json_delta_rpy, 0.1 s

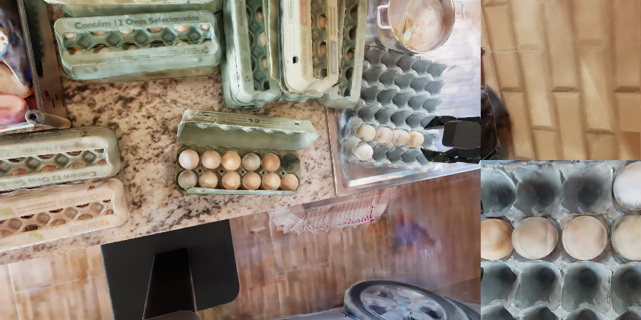R 239 -706 88, 4 -6 -100, 96 -26 6, 48. L 488 322 287, 92 -30 -25, -31 -95 -1, 95. Camera 307 -89 694, -7 -22 -97, -14 -96 23

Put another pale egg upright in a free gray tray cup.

{"right": {"position": {"x": 6.2, "y": 16.5, "z": 1.6}, "rotation": {"roll": 1.1, "pitch": 0.3, "yaw": 2.8}}}
